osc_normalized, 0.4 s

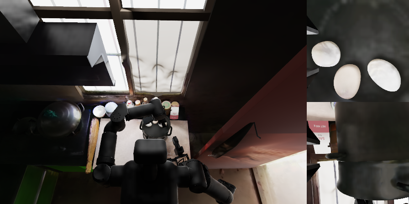R 322 -188 142, 95 31 3, -1 -7 100, 32. L 433 -93 212, 6 -22 -97, 96 29 -1, 57. Camera -93 -10 1470, 49 0 -87, 1 -100 1

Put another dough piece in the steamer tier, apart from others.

[0.000, 0.000, 0.000, 0.000, 0.000, 0.000, 0.40, -0.265, 0.077, 0.349, -0.065, 0.198, -0.130, -0.81]
